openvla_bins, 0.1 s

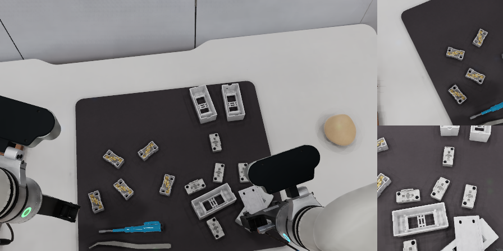R 131 152 738, -13 11 99, 94 -30 16, 52. L -192 125 635, 6 27 96, 95 27 -13, 21. Camera 789, 0 -46 -89

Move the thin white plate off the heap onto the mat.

127 127 131 128 128 128 214 128 128 128 128 128 128 90
